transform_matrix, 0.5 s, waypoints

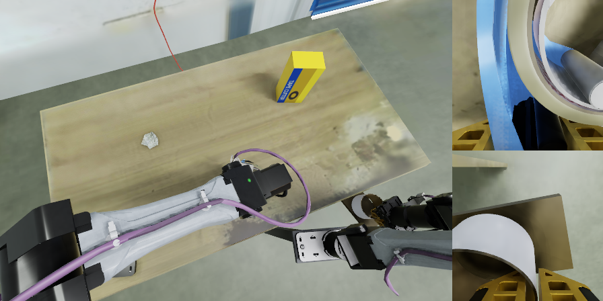R 55 -518 -73, -1 0 -100, -94 -34 1, 5. L 125 -48 39, 0 -1 -100, -26 -97 1, 38. Camera 88 -6 610, 31 -5 -95, -7 -100 3
right matrix: 0.338 -0.941 -0.006 0.055 -0.941 -0.338 0.001 -0.518 -0.003 0.006 -1.000 -0.073; gripper: 0.005
left matrix: 0.967 -0.256 -0.003 0.125 -0.256 -0.967 -0.014 -0.048 0.001 0.014 -1.000 0.039; gripper: 0.038

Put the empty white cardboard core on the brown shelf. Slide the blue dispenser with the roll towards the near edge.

right matrix: 0.339 -0.941 -0.006 0.059 -0.941 -0.339 0.010 -0.516 -0.011 0.002 -1.000 -0.079; gripper: 0.000
left matrix: 0.966 -0.257 -0.006 0.124 -0.257 -0.966 -0.008 -0.046 -0.004 0.009 -1.000 0.036; gripper: 0.000
